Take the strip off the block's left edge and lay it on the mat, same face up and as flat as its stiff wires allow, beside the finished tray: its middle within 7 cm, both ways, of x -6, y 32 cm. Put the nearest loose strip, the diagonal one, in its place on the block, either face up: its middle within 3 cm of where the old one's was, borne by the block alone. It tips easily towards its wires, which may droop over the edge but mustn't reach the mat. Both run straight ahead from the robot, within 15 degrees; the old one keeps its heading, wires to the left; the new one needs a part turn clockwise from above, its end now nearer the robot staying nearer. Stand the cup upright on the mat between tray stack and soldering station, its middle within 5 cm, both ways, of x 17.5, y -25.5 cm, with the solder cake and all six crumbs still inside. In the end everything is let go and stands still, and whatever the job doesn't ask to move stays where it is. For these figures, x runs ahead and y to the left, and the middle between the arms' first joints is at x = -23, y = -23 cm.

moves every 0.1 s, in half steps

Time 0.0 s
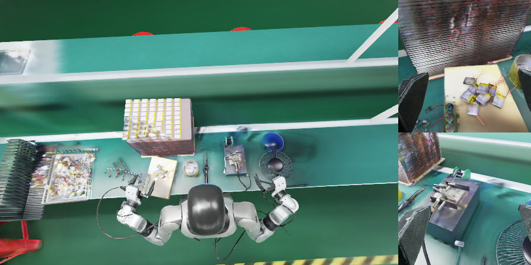C568 R566727292456527586589505544083e558734228 L430729287533525591594496467082e449739224

L496510498490498503460
L492520497479496506460
L489530495471494511460
L487534494466494512477e472462466
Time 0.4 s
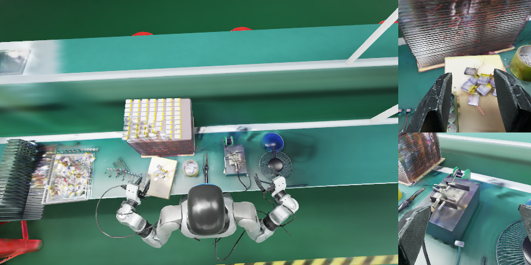C568 R566727292456527586589505544083e558734228 L429733286530537588595495470032e446736222

L487530494471494511490e474462467
L492526497473496507500
L490526499473494507500
L488526497473494509500
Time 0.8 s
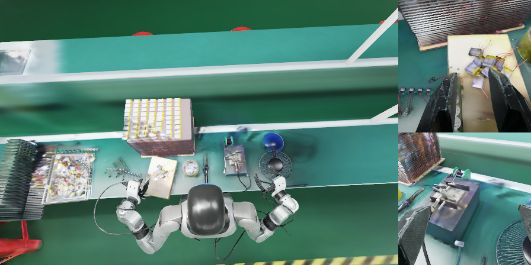C568 R566727292456527586589505544083e558734228 L428738285526554580596494472027e441730218

L485530494471492511500
L483530492470492513500
L483528492473492511500
L483528492473492511500
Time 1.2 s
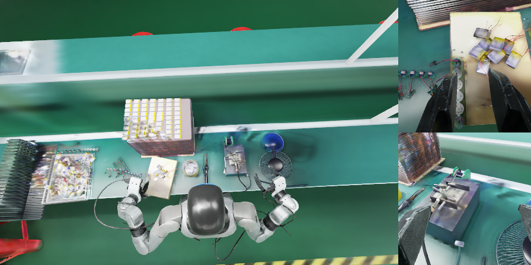C568 R566727292456527586589505544083e558734228 L426743284521568570597495476027e437726219

L483526492473492511500
L481526492473492511500
L485518494481492508500
L486516496485492508500e483480504
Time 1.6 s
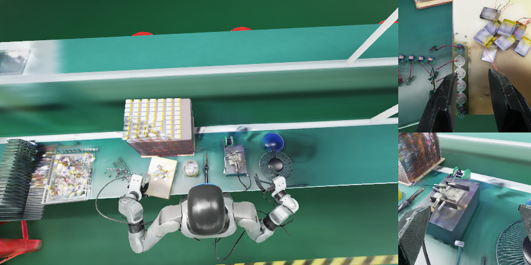C568 R566727292456527586589505544083e558734228 L425747283517578560597495478027e433723221

L486516498487494508500e485482504
L492516501487498505500
L488516501489496505500
L488514501489494505500
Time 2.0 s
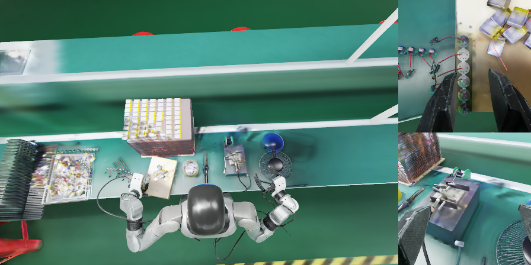C568 R566727292456527586589505544083e558734228 L424750283514584553598497480027e430721222

L488512501491494505500
L488508501493496505500
L490508503495496505500
L489506505497496506500
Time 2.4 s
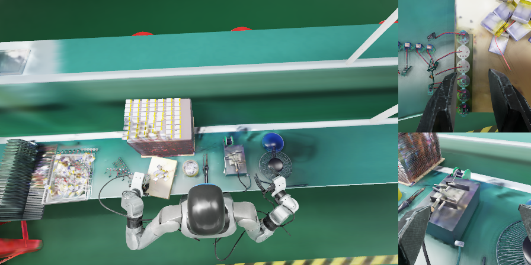C568 R566727292456527586589505544083e558734228 L424752283513586549598496481027e429721224

L489506507500496504500
L487504505
L487504507499498506500e494490499
L487504507501498506500e494490501
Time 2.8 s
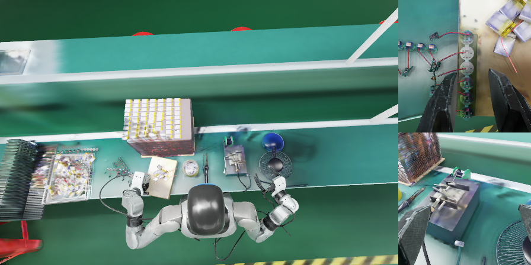C568 R566727292456527586589505544083e558734228 L423754284511587548598498482027e429721225

L495506507
L493504509
L493506507500498502500
L493506507
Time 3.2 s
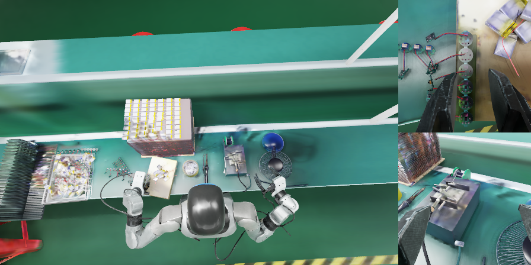C568 R566727292456527586589505544083e558734228 L424756284511587548598497482027e429720225

L491502505
L491498505
L491496505
L491494505
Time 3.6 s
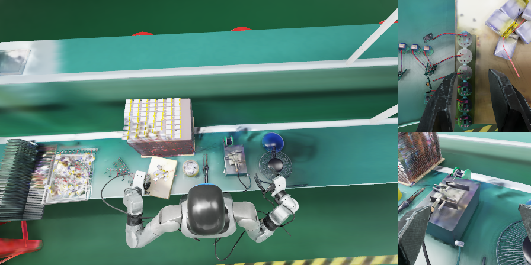C568 R566727292456527586589505544083e558734228 L424757285512587547598496482027e429721225

L490494503
L490494503
L492494503
L492496503
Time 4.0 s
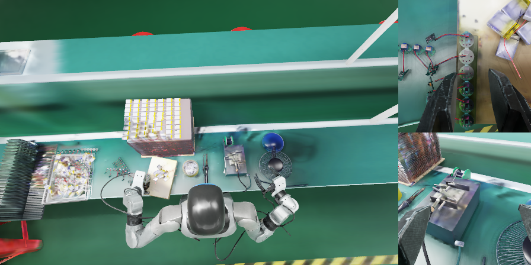C568 R566727292456527586589505544083e558734228 L424756285511587548598497482027e429721225

L494498501
L496498502
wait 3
L500502502
L500506504
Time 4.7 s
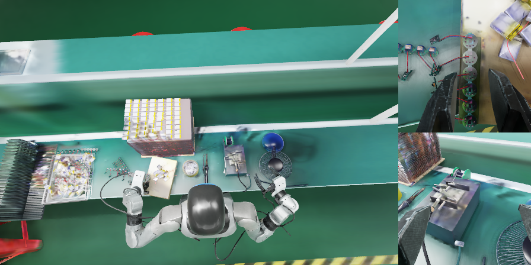C568 R566727292456527586589505544083e558734228 L423756285510587549599498483027e429721225

L499510506
L499512506
L499510506500498500500
L502508504
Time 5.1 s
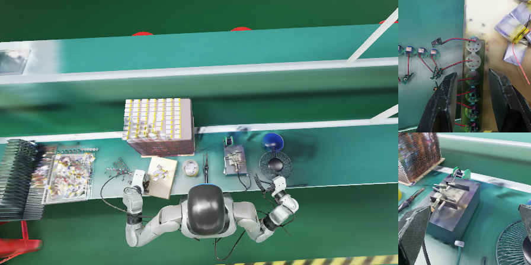C568 R566727292456527586589505544083e558734228 L422757287509587549599499483027e429721226

L502510504
L504514502
L504514502
L504510502e496494500
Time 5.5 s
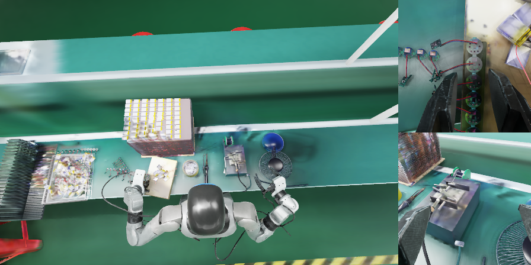C568 R566727292456527586589505544083e558734228 L422759287508587549599499484027e429722227

L504508502e496492500
L510504501498502496495
L508502503500502498495
L506502501498502498492
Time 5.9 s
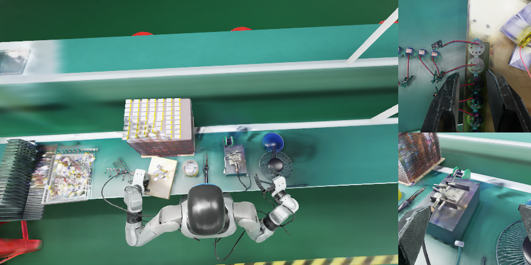C568 R566727292456527586589505544083e558734228 L422759287508587549599500484021e428721227

L506502499498502498492
L504502498500500498492
L502502500500500498493
L502502500500500500494
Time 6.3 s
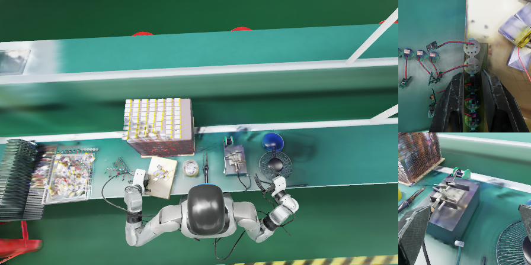C568 R566727292456527586589505544083e558734228 L422759288509587549599499484014e428721227

L502502498498500500495
L502502498498500500495
L502502498500500500506
hold
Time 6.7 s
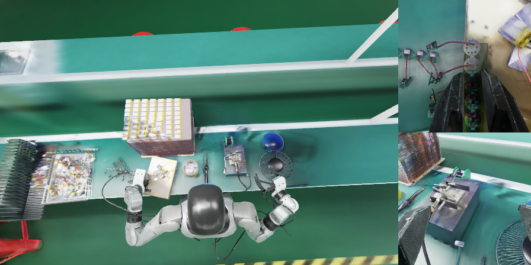C568 R566727292456527586589505544083e558734228 L422759288508587549599499484014e428721227

hold
hold
hold
R490502501498496498460 L498488500
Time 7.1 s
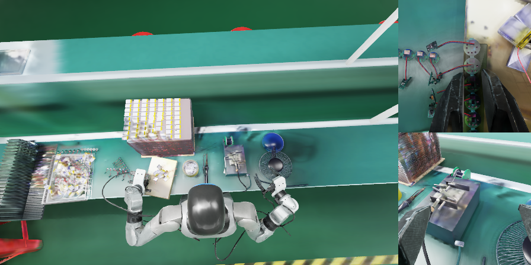C568 R566727292456527585589505545075e558734228 L422759288509587549599499484014e428721227

R479504504498492496460 L494476499
R471506505497488496464 L490466499
R471506505497488496483e511482479 L487464505
R473506503497488496494e513478475 L477476503501498506500
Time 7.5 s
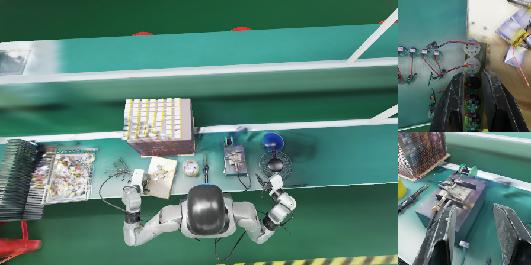C568 R562729292452531582587504549033e559733227 L421756287509587548599499484014e427719227

R471502505498486496500 L468486502503498508500
R471500507500488496500 L462494501503498510500
R473502505498488496500 L455492505505498513500
R473504505498488496500e513484490 L455492507505498513500
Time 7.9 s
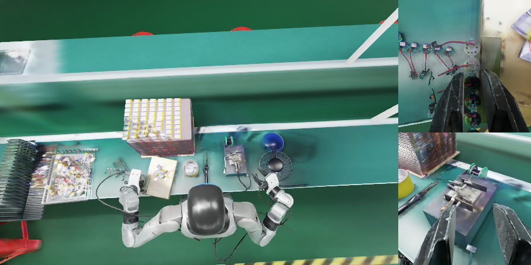C568 R558729293447533578583502555033e560731225 L417755286506588547599502484014e426717226

R475504503497490496500e516482488 L455492507505496511500
R471502503498488498500 L455494505505496511500
R479500504500492498500 L465494504503498510500
R481502504498492498500 L465494504503498510500
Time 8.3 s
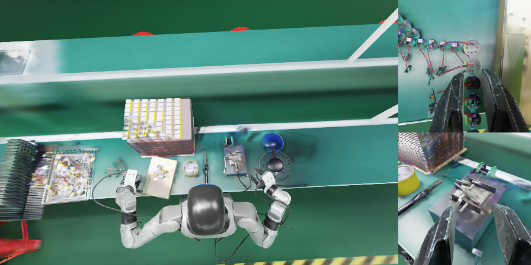C568 R554730294443535575580502560033e562729224 L411756286501587548599506486014e426716226

R479502504498492496500 L463494504503498510500
R477504503497490496500e514488498 L457496503503498510500
R477504503497490496500e514486498 L457496503503498512500
R475504503498488496500 L457496503503498512500
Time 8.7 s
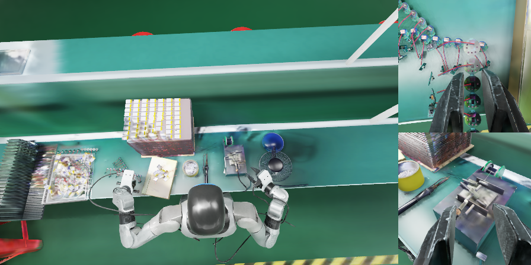C568 R551731294440538570576501564033e564727224 L406756286497587549599510487014e426715226

R475502505500490496500 L457498503503498512500
R475502503498490496500 L455498503503498512500
R479502504498492496500 L460496501503498510500
R479504504497492496500 L461494503503500510500
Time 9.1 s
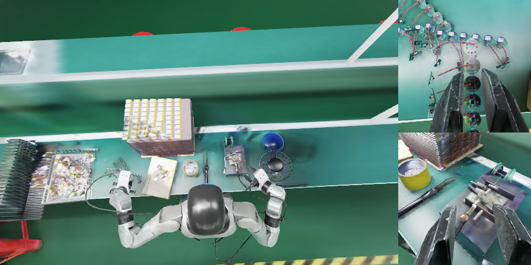C568 R547731295437540566572500569033e566727226 L400757286493587549598515488014e425715226

R479506504497492496500 L459494503503500512500
R479506504497490496500 L457496503503498512500
R479506504498490496500e518486504 L457496503503498512500
R477504503498490496500e520484504 L457494505503498512500
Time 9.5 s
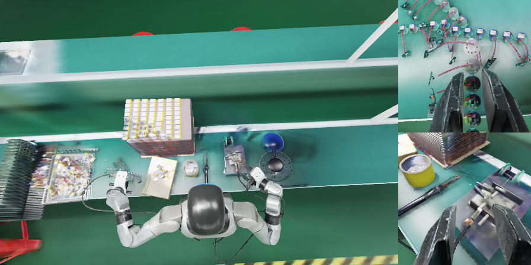C568 R543732295434543562568499573033e568726227 L394758285489586549598519489014e425715227

R475502503498490498500 L455494503503498512500
R475502503498490498500 L455494503503498512500
R477504503496492498500 L460494501503498512500
R479504504497492496500 L461494503503500512500
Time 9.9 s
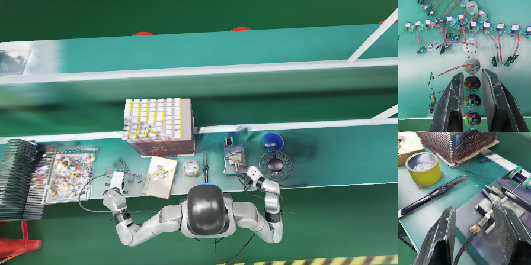C568 R539733296432545558564499577033e570725229 L388759285484585550597524490014e425714228

R477504503497492496500 L459492503503500512500
R478504501498490496500 L457492503503498512500
R478504501498490498500e517486512 L457494503503498512500
R477504503496490498500e520482515 L457494503503498512500
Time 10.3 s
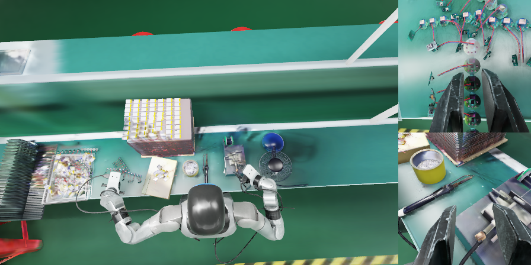C568 R536734296430548553559498580033e572724232 L383759285480584550596528491014e424715230

R475504503496490498500 L455494503503498512500
R477504505498492498500 L456494501501498512500
R481504504498492498500 L462494501501498510500
R475504503497490496500 L462496499501500510500
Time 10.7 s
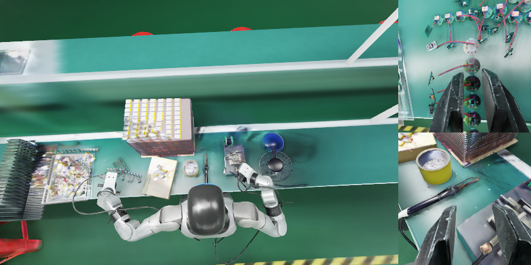C568 R532735297428550548555499584033e575722236 L377760285476583550594532492014e423715233

R473506505497488496500 L462498501501500510500
R469508504495488495500 L460498501501500512500
R469508502495488495500e518482536 L460500499501498512500
R469508502495488493500e518480536 L460500497501498512500
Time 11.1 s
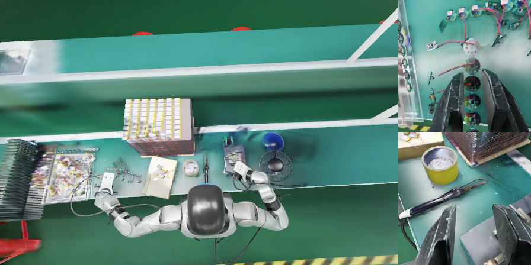C568 R527736298426554541548498588033e577721242 L371762285472581551593536493014e423716236

R476506501496490498500 L466496500501498510500
R477504505496492498500 L474498499501500508500
R481506506496492498500 L480500500499500506500
R479506506497490496500 L484500502
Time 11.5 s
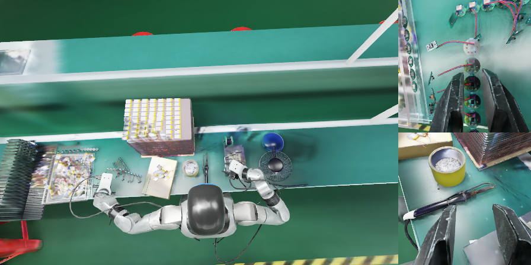C568 R523736298425555536542499591033e578720248 L368763285469581551592539494014e423716239

R483508504497492496500 L486500500
R485506504497494496500e507486527 L486498500
R487504505496496498500e507484523 L488498503
R485502504498494498500 L488496503
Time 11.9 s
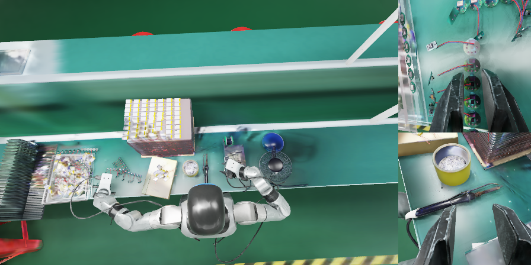C568 R520738298425559530537500593033e579718253 L367765285469581550592539494014e422717242

R485500506 L488496501501502506500
R489500505500496498500 L488494501
R493500505 L490494503
R493500505498496498500 L492498503
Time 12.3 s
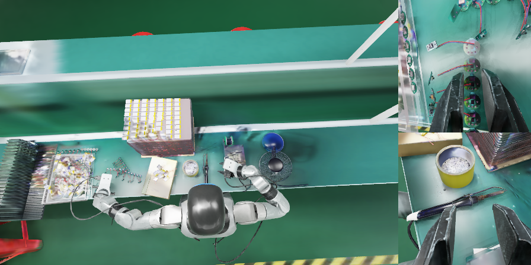C568 R517738299424559527534501594033e579718256 L366766284468580551592540494014e422717243

R493500507 L492500503
R491500507500496498500 L492502503
R491500505e504486517 L492502501
R491500507500498498500e504486517 L492502501
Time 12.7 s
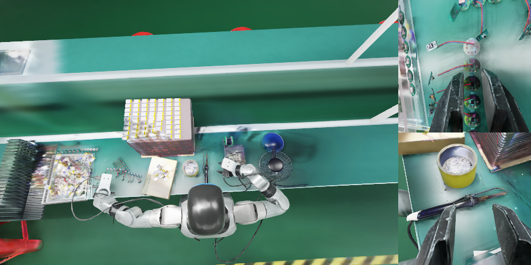C568 R516739299425561525532501595033e579717258 L365767285468580551591540494014e423717246

R491498507500496500500 L492504501
R489496509500496500500 L492504499
R491498507 L492506497
R491498507500496498500 L492504497
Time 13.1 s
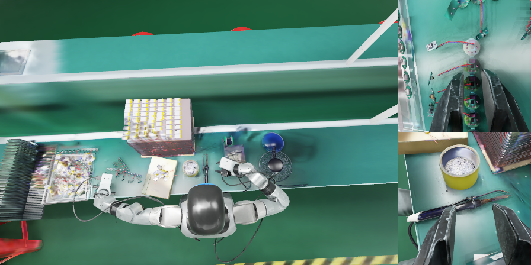C568 R514739299424562522529502596033e578716261 L365769285468580552591540494014e423717249

R495498505 L494500497
R497496506 L495496495
R499496506 L492494497
R499494506 L494492501
